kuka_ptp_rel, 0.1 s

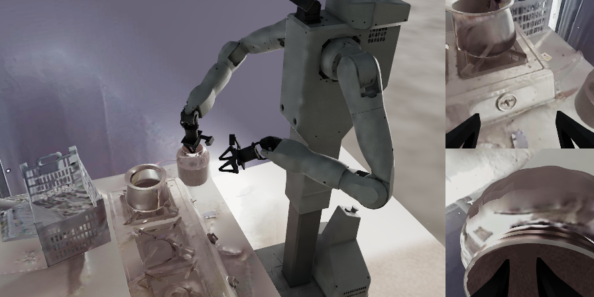R joints -38 -54 70 96 36 7 80, 467 -293 157, -10 -14 -98, 63 76 -17, 25. L joints -5 34 -46 -123 34 23 -38, 429 15 286, 85 -31 -42, -34 -94 0, 69. Torso joints -46. Base. Head 0 54. Camera 898 1448 1393, -26 -78 -56, -95 31 0

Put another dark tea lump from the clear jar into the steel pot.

R: PTP_REL {A1 0.09, A2 0.08, A3 0.09, A4 -0.23, A5 0.16, A6 0.02, A7 -0.27}
R: GRIP(25.1)
L: GRIP(68.8)
